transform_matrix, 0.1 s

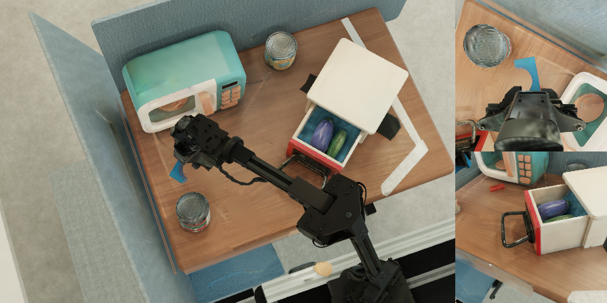R 330 247 115, 2 11 -99, 87 49 7, 29. Camera -16 285 1266, 28 -9 -96, -30 -95 0
matrix: -0.496 0.868 0.019 0.330 0.864 0.491 0.113 0.247 0.089 0.072 -0.993 0.115; gripper: 0.029

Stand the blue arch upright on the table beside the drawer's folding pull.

matrix: -0.505 0.853 0.132 0.317 0.861 0.507 0.017 0.237 -0.052 0.122 -0.991 0.152; gripper: 0.000
